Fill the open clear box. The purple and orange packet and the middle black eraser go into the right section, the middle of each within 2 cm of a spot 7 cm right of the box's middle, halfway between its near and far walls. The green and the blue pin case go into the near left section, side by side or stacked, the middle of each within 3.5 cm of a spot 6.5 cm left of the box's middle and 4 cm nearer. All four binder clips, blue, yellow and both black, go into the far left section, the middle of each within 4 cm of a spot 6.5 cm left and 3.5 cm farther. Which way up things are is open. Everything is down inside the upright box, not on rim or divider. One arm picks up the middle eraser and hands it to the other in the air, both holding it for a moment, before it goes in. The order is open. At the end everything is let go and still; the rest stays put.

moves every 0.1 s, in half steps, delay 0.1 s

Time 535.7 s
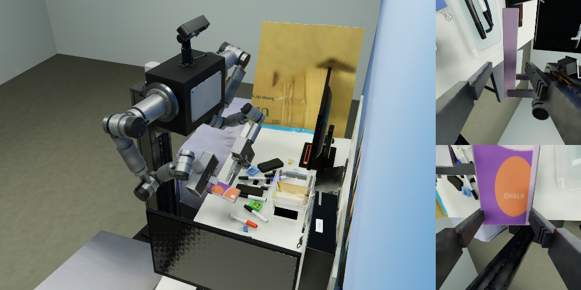C534 R493772579528585545455553428051e433757571 L508767579455553428473415454042e500756682 E500543

L496506498
L497504495
L496502493
L497502495e511504507
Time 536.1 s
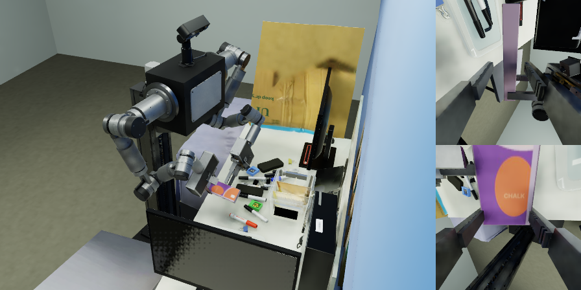C534 R493772579528585545455553428051e433757571 L507768578455553428474415454040e500756682 E500543

L497504495e515506509
L497504495
L497504495
L497504495
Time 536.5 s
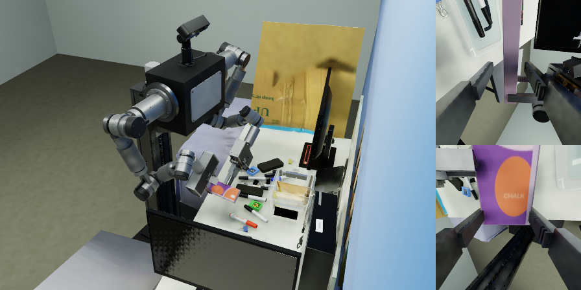C534 R493772579528585545455553428051e433757571 L506769577455553428474415454040e501756683 E500543

L497502495
L497504495
L497504495
L497502495
